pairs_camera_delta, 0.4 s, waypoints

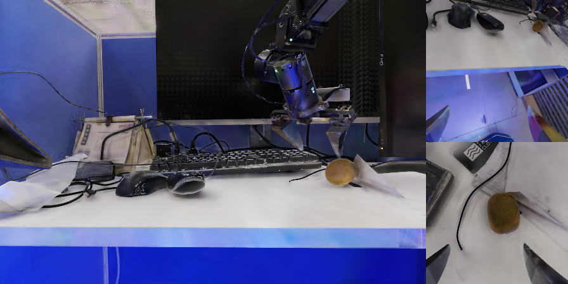R 212 11 545, 43 80 41, 57 10 -81, 80. L -172 32 221, 52 41 75, 84 -40 -36, 88. Camera 121, -1 -100 -5

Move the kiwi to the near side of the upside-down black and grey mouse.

R: position x=+14 y=+17 z=+6 rotation rx=-6.1 ry=+6.5 rz=+0.9 grip=-1
